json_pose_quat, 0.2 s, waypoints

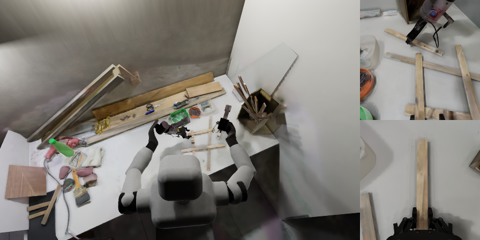R 572 -372 14, 47 -23 -85, -44 -90 0, 18. L 491 -92 64, 11 -72 -68, -99 -15 0, 45. Camera -118 2 1311, 51 -3 -86, -9 -100 -2
{"right": {"position": [0.572, -0.372, 0.014], "rotation": [0.062, 0.936, -0.218, 0.268], "gripper": 0.018}, "left": {"position": [0.491, -0.092, 0.064], "rotation": [0.262, 0.695, -0.598, 0.301], "gripper": 0.045}}

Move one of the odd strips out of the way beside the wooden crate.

{"right": {"gripper": 0.005}, "left": {"position": [0.495, -0.107, 0.063], "rotation": [0.254, 0.696, -0.602, 0.299], "gripper": 0.044}}
